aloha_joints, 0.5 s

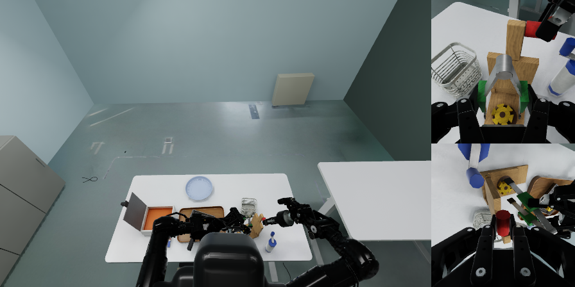R joints 96 -68 -26 93 -60 44 12, 349 -259 199, 21 48 -85, -27 87 42, 22. L joints -77 -2 1 -81 84 -19 21, 363 -164 162, 34 -67 -65, -89 -45 0, 59. Camera -54 -2 1239, 69 1 -72, 0 -100 -2
[-1.348, -0.027, 0.016, -1.414, 1.458, -0.334, 0.364, 0.67, 1.669, -1.180, -0.449, 1.629, -1.049, 0.771, 0.208, 0.25]

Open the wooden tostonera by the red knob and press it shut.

[-1.313, -0.055, 0.046, -1.363, 1.491, -0.303, 0.337, 0.61, 1.669, -1.180, -0.448, 1.629, -1.049, 0.772, 0.209, 0.00]
